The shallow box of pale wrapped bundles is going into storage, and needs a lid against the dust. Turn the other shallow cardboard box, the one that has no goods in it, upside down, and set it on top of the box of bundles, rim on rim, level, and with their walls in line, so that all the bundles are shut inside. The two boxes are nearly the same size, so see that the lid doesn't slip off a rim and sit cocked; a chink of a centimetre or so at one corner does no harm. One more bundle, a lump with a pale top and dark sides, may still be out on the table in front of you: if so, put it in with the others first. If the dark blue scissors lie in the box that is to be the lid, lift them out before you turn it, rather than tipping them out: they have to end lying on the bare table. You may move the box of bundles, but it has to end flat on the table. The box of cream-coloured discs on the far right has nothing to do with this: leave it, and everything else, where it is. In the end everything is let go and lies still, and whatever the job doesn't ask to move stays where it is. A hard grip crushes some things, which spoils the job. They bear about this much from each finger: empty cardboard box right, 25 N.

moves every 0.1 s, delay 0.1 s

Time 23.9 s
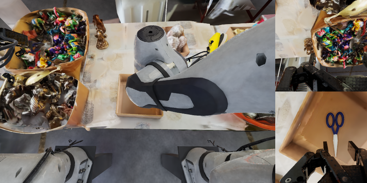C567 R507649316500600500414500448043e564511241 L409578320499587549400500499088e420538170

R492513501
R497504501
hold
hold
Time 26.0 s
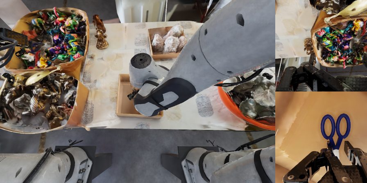C567 R503674315500600500416500447026e557520267 L409578320499587549400500499088e420538170

R504506501499500500478
R503503499499500500481
R503503499499500500481
R503503499499500500481
R503503499
R503503499
R503503499
R503503499
R503503499
R503503499
R503503499
R503503499
R503503499
R503493499
R503484499
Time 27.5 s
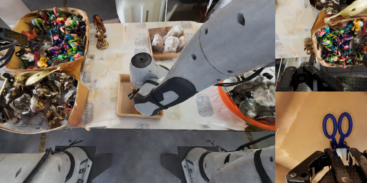C567 R503674316500600500416500446019e558520266 L409578320499587549400500499088e420538170

R502464499
R501451497
R508448498499503499490
R515452499499507500490
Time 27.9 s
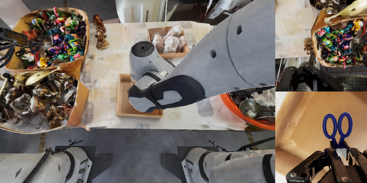C567 R504659316500600500415500447019e562514254 L409578320499587549400500499088e420538170

R533472504499516500490
R548487506499523500490
R560500509500527500490 L504505500498497498500
R559500510500528501490 L507510499497495497500
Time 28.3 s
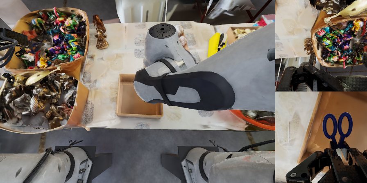C567 R520648318501600499404500472019e566511238 L409578320499587549400500498088e420538170

R559500509500529500490 L517522499493489494489
R559500509500529500490 L523531498491483490489
R559501509500529500490 L531541498487479488479
R559501509500528500490 L534544499486476486488
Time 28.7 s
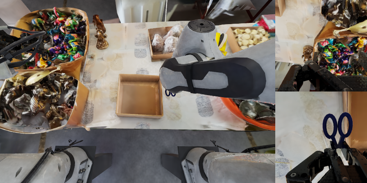C567 R545648323500600499401500517019e569510235 L416589319502592539403511478076e422533175

R550514509500524500490 L537547499485475485477
R542527508500520499490 L536547499486475485486
R523540505501512500490 L536547498486475486477
R511541503501505500490 L537547498486476486484
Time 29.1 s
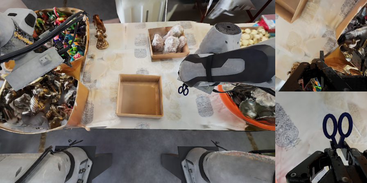C567 R565655326499600499413500548019e572511241 L431609317512597520423522440055e425523187

R502532501 L538547500486476485477
R500525501 L537547500486475484482
R501517502 L538547499486475485479
R500515501 L539547499486475485488
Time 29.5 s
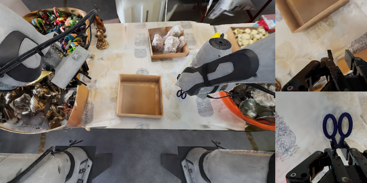C567 R566668326499600499414500551019e575513255 L446629316529595506456519412029e424514206

R501511501 L537545500487476486478
R500509501 L534544500487478486487
R500506501 L527532501490483489484
R500505501 L520523503494488492492
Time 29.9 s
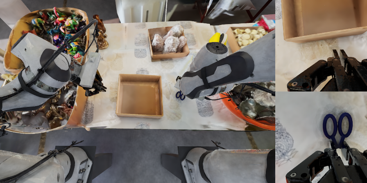C567 R567673326499600499414500551019e576515261 L461648315547588500491505401008e424510229

R500503501500500500521 L511511503497493495494
R500502500500500500521 L507507500499496497500
R499501500500500500521 L502502501
R500500500500500500513
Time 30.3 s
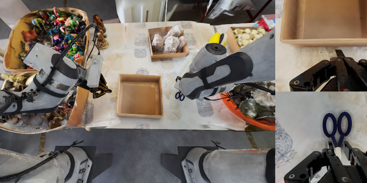C567 R567674326499600499414500551030e576516262 L465653315553585500501500400001e426510238

R500500500500500500505
hold
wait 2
R496491498
R492481497500502500500
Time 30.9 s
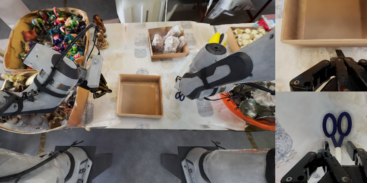C567 R566673326499600499414500551039e576515261 L465653315553585501501500400001e426510238

R484468492496511505489
R479463488494519510489
R478468490492524514477
R481476491492526514485
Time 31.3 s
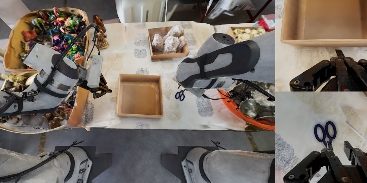C567 R560661323490599495427496568028e572512248 L465653315553585501501500400001e426510238

R481486491492527515474
R478487491492527515483
R475490489492527515488
R473492488493527514500
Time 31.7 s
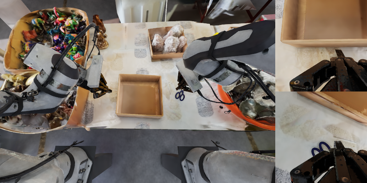C567 R551655320466594492462494592002e572511241 L465653315553585501501500400001e426510238

R474496488494524512500
R475498488495521511500
R482498493496515508500
R490500495498509505500
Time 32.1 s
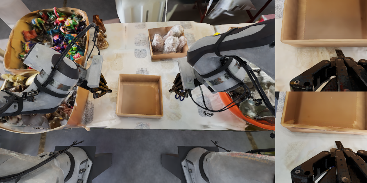C567 R541653315449586498496499600000e571510238 L465653315553585501501500400001e426510238

R495499498499504502500
R497499499
hold
hold
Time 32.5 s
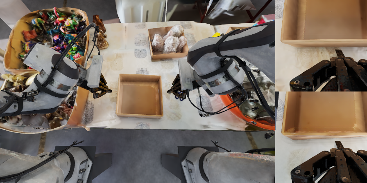C567 R539653314447585500501501600000e571510238 L465653315553585501501500400001e426510239

hold
R499510500 L502511501
R497522501 L504522502
R496532502 L506531503
R495531504 L507530505
R493521504 L510521503
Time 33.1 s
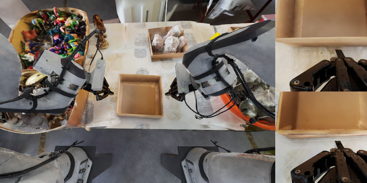C567 R539662314447585500501501600000e571512247 L467662315553585501501500400001e429512249

R490514502 L511515502
R489507502 L511507501
R490504501 L509504501
R493502501 L507502501
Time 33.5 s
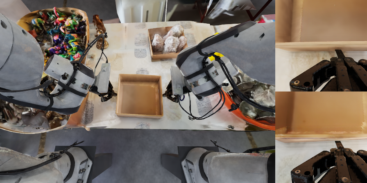C567 R535667315447585500501501600000e571514256 L470667316553585501501500400001e432514256

R494502501 L506501501
R496502501 L505501500
R496501500 L505500500
R496500500 L504500500
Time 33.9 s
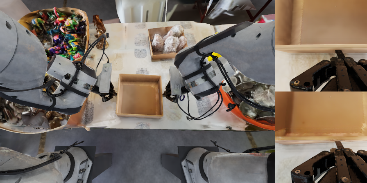C567 R534668315447585500502501600000e570514256 L471668316552585501501501400001e432514256

R496500500 L504500500
R496500500 L504500500
R496500500 L504500500
R496500500 L504500500
R496500500 L504500500
R496500500 L504500500
R496500500 L504500500
R496500500 L504500500
R496500500 L504500500
R496500500 L504500500
R497491501 L504491500
R497482502 L504482501
R498461505500500503500 L505461505500501497500
R499448506501500504500 L506448506500501495500
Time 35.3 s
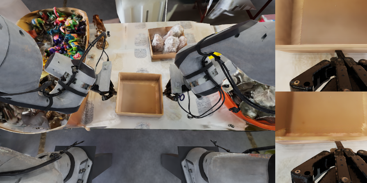C567 R534663316447585501502500600000e570513251 L471663318552585502501501400001e431513252

R502440515506499506500 L509440514505501493500
R505441522511499506500 L512441520511501493500
R508444529516499508500 L515443526516501491500
R509445531519497508500 L516444529519502490500
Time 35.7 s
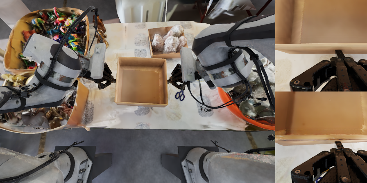C567 R536639325441580512502487599000e571510230 L474639326559580512501514401001e425510233

R508448534522496510500 L516449532522503488500
R509451535523496511500 L516451533523504488500
R507459533524494512500 L515458531524506486500
R506464530524492512500 L513463529523508486500
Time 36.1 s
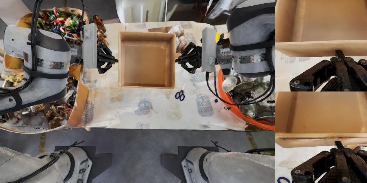C567 R541618340430564532500455589000e573510222 L479618340571562533501546411001e421510226

R503470528522491513500 L511470527523510485500
R504473528522490513500 L511472527522511486500
R503476526522488512500 L510475526522513487500
R503477525522487511500 L510477523522514488500
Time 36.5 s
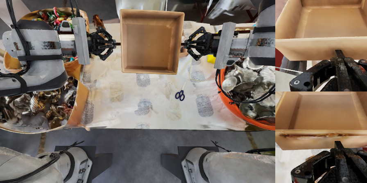C567 R544605352416538539500428569000e577510232 L482605352586534538502573431001e421510235

R503479524522486509500 L510479523522515490500
R503481524522486508500 L510481523522515491500
R503484523522485507500 L510484522522516493500
R503485522522484507500 L511486521522517494500
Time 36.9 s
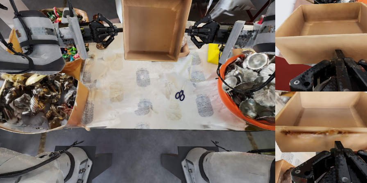C567 R546596362406514531499409541000e582513251 L485596362596510527502591459001e423513252

R504490521522483505500 L511490520522517496500
R505492520523483503500 L512492520523516498500
R505497520523484501500 L513497519523515499500
R506500519523485500500 L513500518523514500500
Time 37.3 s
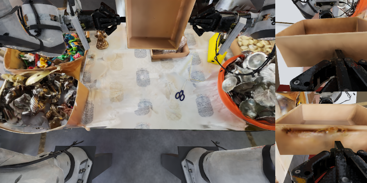C567 R548592372401501511500400507000e586521272 L488592371600499506501600493001e427520271

R508503518524485499500 L513503517524514502500
R509504518524485498500 L514504516524513503500
R510505518524486497500 L515505516524512504500
R511506517525487496500 L515507516524511505500
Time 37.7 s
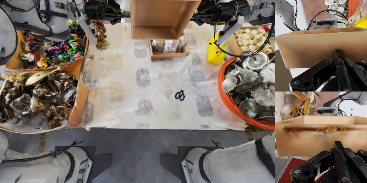C567 R552593380400502491500404471000e590533287 L492593379599504488500596529001e429529284

R513508516525488495500 L516508515524510506500
R514509516524489494500 L517508516524509507500
R514510516524489493500 L517510516524508508500
R514511516524489492500 L517511516524508508500
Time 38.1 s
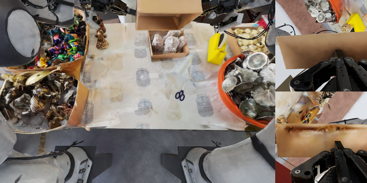C567 R558597387404516479501422437000e594544296 L498596385596519479499578562001e432535290

R515512516524490490500 L517512516523507509500
R516513516523491489500 L518514516523506510500
R517517515523492487500 L520517515523505511500
R517522514523492486500 L520521514522504511500
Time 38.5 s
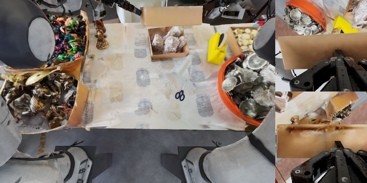C567 R565602395411538475502450414000e595551300 L504601392590539480497551586001e437538292

R517529514523494486500 L520527513522503511500
R518531514522495486500 L520530513522502511500
R518539516522496484500 L521538517521501512500
R518544520521497483500 L520543521520501513500
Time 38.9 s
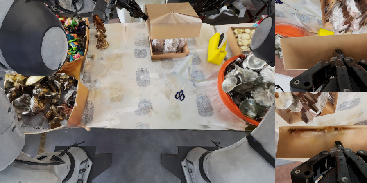C567 R573613402423563485504482402000e592550300 L512613398581559492496519598001e443539291

R513544523516499485500 L516543524515500511500
R510539522511500489500 L513538525510499508500
R504525515505500494500 L508522519505500503500
R501515509501500497500 L505511513
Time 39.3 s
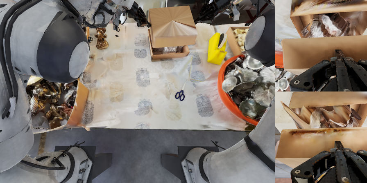C567 R579630412437578500504503400000e587548300 L517631407571570505495498600001e450544293

R499503503 L503501505
L503498501
R500499498 L504498499
R499499498 L504498499
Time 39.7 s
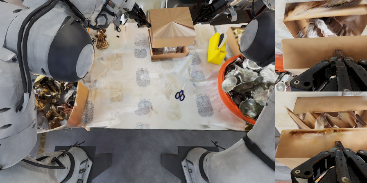C567 R579633414439579500504504400000e587550301 L517633410571570505495498600001e451548295

R499499498 L503498499
R499499498 L503498499
R499500498 L503498499
R499500498 L503498500
R499499498 L503498500
R499499498 L503497500
R499499498 L503497500
R499499498 L503498499
R499499498 L503498499
R499499498 L503498499
R499499498 L503498500
R499499498 L503498500
R499507494 L503505497
R499515491499501500500 L503513495500501500500
R499521491 L504519496
R499519494 L503518498
R499514496 L503514499
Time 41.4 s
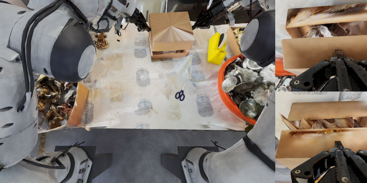C567 R579639411439579500503503400000e586550301 L517639408570571504496498600001e451549296

R499512498 L503511500
R499510500 L503508501
R499508500 L503507501
R499506499 L503505501
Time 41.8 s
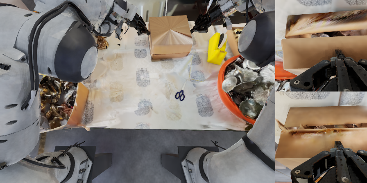C567 R579644411439579500503503400000e586551302 L517645408570571505496498600001e452551297

R499506499 L503504501
R499505499 L503502501
R499504499 L503501501
R499502499 L503500501
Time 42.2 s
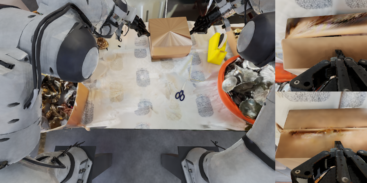C567 R579646411439579500503503400000e586552302 L517647408570571505496498600001e452552297

L503499501
L503499501
L503499501
L503499501
L503499501
L503499501
L503499501
L503499501
L503499501
L503499501
L503499501
L503499501
R505500499 L496498501
R512500500 L490498501
R517490500 L485488500
R521480499 L482479498
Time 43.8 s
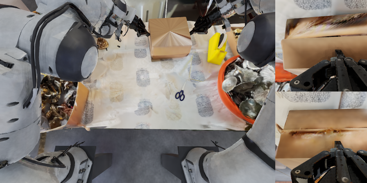C567 R581646411438579500503503400000e587552302 L516647408571570505496497600001e451551297

R521464492499501499536 L481463492499501500536
R521455486499501499536 L479456486499501501536
R521453482500501499540 L479454482499500501540
R522458481499500499540 L480457481499500501540
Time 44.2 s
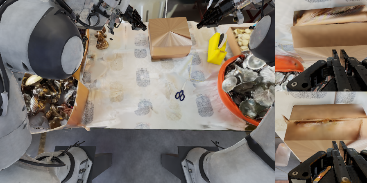C567 R587630409438579501503504400015e590547299 L509631405572570504497497600016e447542292

R517473486499500499540 L485473486500500501540
R512483491499500499540 L488483492500500501540
R508495496499501499540 L494495496499500500540
R506500496499501499540 L496499499499500500540
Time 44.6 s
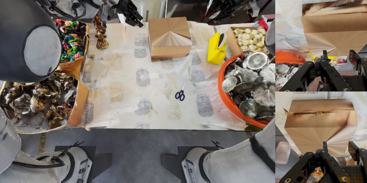C567 R592619404438579501503503400049e591541294 L505619400571570504497497600050e443533286

R506502497500501499534 L496500500499500501534
R506501498500500499525 L496500501500499501525
R505500498500500499516 L497501500500499501517
R505501498499500499508 L498501500500500500508
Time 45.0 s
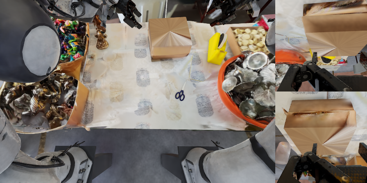C567 R592619404438579501503503400084e591541294 L505619400571570504497498600084e443533285

R504501498
R503500499
R501500500
hold
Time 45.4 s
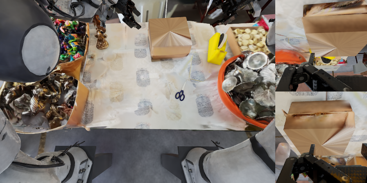C567 R593619404439579500503503400087e591541294 L504619400571570504497498600088e443533285

hold
hold
hold
hold
hold
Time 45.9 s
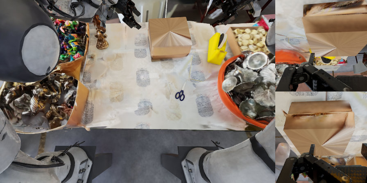C567 R593619404439579500503503400087e591541294 L504619400571570504497498600088e443533285

hold
hold
hold
hold
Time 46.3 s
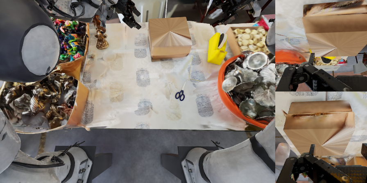C567 R593619404439579500503503400087e591541294 L504619400571570504497498600088e443533285

hold
hold
hold
hold
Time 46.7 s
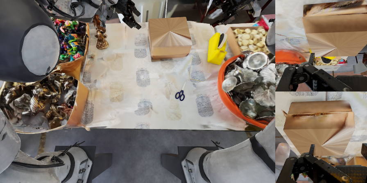C567 R593619404439579500503503400087e591541294 L504619400571570504497498600088e443533285

done
